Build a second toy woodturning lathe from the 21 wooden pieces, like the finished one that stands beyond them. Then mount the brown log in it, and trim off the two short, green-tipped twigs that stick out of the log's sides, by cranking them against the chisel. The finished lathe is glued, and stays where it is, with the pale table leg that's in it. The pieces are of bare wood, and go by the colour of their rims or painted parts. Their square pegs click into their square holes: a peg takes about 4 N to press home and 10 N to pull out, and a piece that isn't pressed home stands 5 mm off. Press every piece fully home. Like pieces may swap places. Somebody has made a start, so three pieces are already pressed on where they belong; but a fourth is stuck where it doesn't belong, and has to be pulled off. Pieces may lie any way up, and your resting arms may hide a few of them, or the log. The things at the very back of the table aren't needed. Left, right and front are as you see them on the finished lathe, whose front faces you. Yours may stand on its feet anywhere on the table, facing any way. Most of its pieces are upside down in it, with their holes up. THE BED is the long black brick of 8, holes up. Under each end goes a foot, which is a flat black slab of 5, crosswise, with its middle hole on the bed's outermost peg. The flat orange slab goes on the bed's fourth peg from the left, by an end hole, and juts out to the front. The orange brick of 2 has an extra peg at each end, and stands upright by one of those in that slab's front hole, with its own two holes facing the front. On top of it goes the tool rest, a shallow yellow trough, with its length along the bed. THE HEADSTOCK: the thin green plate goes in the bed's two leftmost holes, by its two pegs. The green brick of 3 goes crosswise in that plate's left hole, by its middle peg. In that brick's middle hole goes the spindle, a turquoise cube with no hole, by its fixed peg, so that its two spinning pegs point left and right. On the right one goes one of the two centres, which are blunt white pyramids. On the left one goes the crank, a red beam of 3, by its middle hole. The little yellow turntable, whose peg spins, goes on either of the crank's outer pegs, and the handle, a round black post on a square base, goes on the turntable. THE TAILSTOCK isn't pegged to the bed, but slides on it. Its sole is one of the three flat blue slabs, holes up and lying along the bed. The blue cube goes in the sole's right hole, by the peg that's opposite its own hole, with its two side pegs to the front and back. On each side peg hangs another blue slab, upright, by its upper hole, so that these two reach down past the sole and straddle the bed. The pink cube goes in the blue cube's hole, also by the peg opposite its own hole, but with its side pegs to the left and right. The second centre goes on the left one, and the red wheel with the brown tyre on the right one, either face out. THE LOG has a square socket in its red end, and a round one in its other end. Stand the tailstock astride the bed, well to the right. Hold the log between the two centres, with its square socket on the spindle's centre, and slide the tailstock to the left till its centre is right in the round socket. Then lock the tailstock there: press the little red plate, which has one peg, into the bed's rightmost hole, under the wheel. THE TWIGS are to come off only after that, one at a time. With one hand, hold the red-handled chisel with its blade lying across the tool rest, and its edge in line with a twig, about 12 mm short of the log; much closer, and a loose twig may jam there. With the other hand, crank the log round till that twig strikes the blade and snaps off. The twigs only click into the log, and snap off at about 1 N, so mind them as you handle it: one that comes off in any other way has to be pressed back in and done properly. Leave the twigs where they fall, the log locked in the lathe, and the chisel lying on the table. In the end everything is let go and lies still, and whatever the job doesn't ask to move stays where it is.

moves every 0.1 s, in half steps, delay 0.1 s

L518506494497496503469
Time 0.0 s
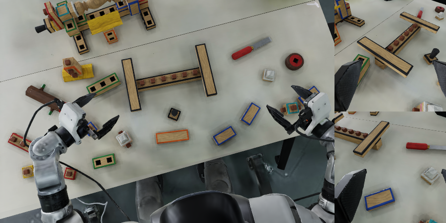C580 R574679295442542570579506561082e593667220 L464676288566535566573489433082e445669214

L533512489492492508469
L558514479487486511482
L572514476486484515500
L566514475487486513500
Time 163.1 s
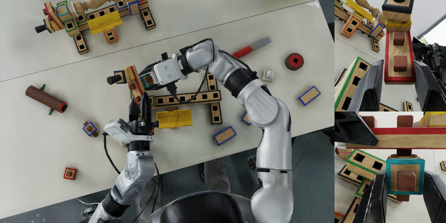C580 R485676302414546477461471588031e552642278 L484670294496507600573432508031e462685212

R504504501
R502502500
hold
hold
hold
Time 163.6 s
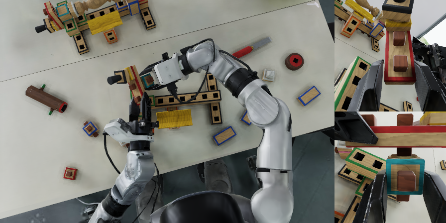C580 R485676302414546477461471588031e553642278 L484670294496507600573432508031e462685212

R499498498
R495494497500498500490
R493492494
R491488494500496500490
R488486491
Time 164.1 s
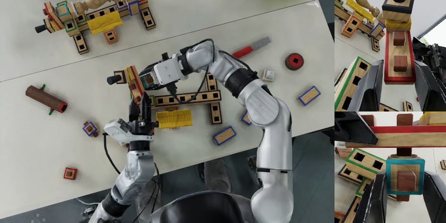C580 R485676302414546477461472588031e553642278 L484670294496507600573432508031e462685212

R488484491498496501490
R486482488497494503490
R484480488499494504490
R484480488499494506490
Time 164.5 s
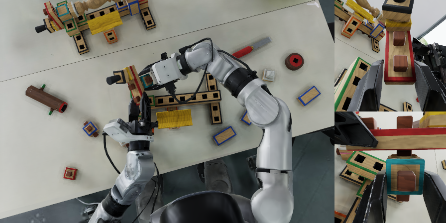C580 R485676302415547476461474588031e552642278 L484670294496507600573432508031e462685212

R486482488501494506490
R486482488501494506490
R486484488501494506490
R486484488501494506490
R488484489501494506490
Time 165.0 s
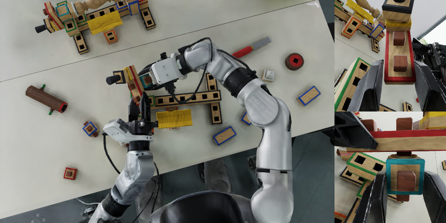C580 R484675302415547476460474588031e552641278 L484670294495507600572432508031e462685212

R490486491501496504490
R491490494
R493492494
R497494497
